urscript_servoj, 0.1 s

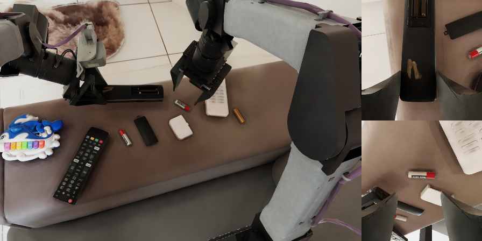R joints 2 113 84 -55 0 52, 369 -190 60, 11 0 -99, -76 -65 -8, 59. L joints -13 135 105 -56 59 86, 421 5 46, -16 -85 -51, -98 18 0, 46. Camera 68 5 578, 39 -26 -88, -30 -94 15
servoj([0.0331, 1.9677, 1.4677, -0.9629, -0.0007, 0.9003]) # right
rq_move(81) # right
servoj([-0.2189, 2.3627, 1.8263, -0.9696, 1.0339, 1.4964]) # left
rq_move(119) # left

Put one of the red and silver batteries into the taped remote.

servoj([0.0331, 1.9686, 1.4680, -0.9637, -0.0007, 0.9004]) # right
rq_move(83) # right
servoj([-0.2192, 2.3701, 1.8282, -0.9729, 1.0321, 1.4948]) # left
rq_move(167) # left
